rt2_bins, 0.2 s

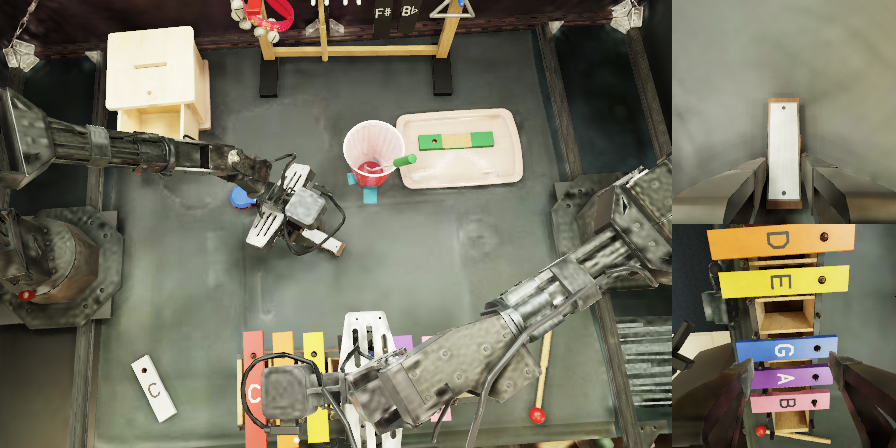R -217 -9 225, 0 18 -98, 100 0 0, 59. L 28 41 17, -33 -51 -79, -84 54 0, 25. Camera -201 6 854, 28 0 -96, -6 -100 -1

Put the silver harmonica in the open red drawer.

0 128 128 128 128 128 128 0 128 128 135 127 128 128 255
